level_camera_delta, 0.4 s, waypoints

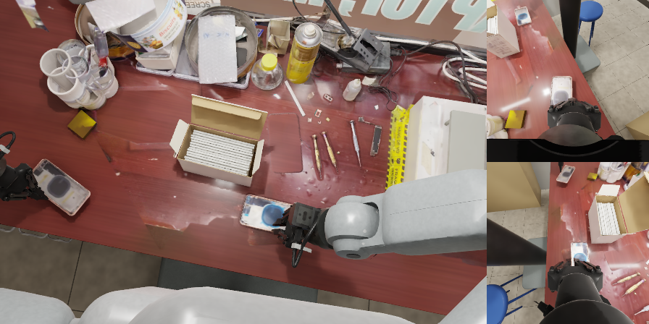R 72 994 105, -37 93 8, 23 1 97, 13. L -490 1047 185, 28 94 -19, -58 1 -82, 2. Camera 1087, 0 97 26, 100 0 0

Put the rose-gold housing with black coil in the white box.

R500500500500500500501 L601399521500487500498
